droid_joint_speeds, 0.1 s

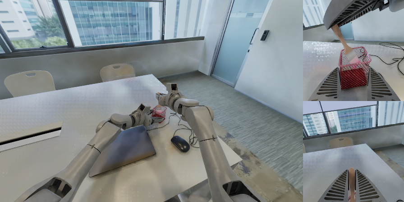R joints -62 5 -11 -109 2 -49 5, 584 -21 177, 88 33 -35, 30 -94 -13, 18. L joints 60 18 22 -93 -3 27 -27, 524 -11 52, 66 -60 -44, -71 -69 -13, 84. Base. Camera -101 24 614, 82 0 -58, 0 -100 -1

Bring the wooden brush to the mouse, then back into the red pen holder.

[0.18, -0.05, 0.01, -0.11, 0.25, -0.26, -0.18, 0.89, 0.00, 0.00, 0.00, 0.00, 0.00, 0.00, 0.00, 0.35, 0.000, 0.000, 0.00]
